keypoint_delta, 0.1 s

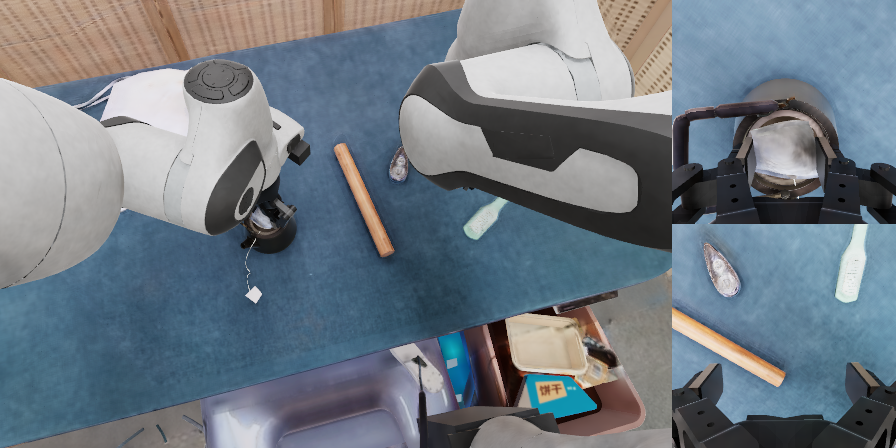R 158 544 316, 0 100 0, 80 0 -60, 85. L -115 674 301, 0 100 0, 80 0 -60, 41. Camera 747, 1 92 38, 100 -1 0

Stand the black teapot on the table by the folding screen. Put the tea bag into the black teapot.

R500500500503500497496500502 L499501499511500492490500509
